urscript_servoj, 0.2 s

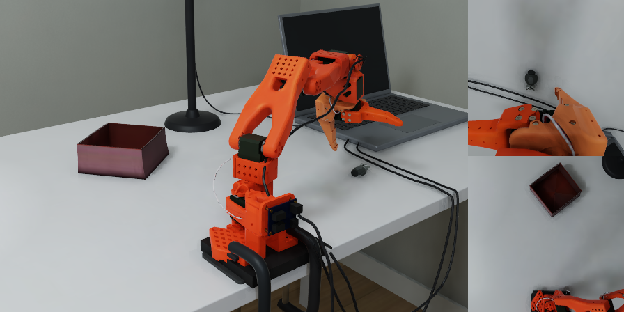R joints 72 46 -48 79 -84, 88 -287 46, 7 -21 -97, 93 36 -1, 115. Camera -509 399 382, 74 -56 -37, -61 -79 0
servoj([1.2508, 0.8077, -0.8375, 1.3750, -1.4686])
rq_move(0)

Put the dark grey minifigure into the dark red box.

servoj([1.3084, 0.8651, -0.8966, 1.3836, -1.4965])
